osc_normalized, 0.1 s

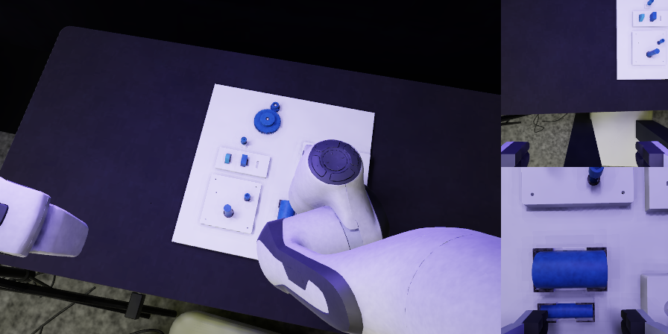R 498 -118 55, -1 0 -100, 100 1 -1, 53. L 326 253 314, -1 -1 -100, 1 -100 1, 78. Camera 305 -50 807, 33 7 -94, 22 -98 0

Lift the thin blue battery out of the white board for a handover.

[-0.003, 0.000, -0.017, 0.000, 0.000, 0.000, -0.38, 0.000, 0.000, 0.000, 0.000, 0.000, 0.000, -1.00]
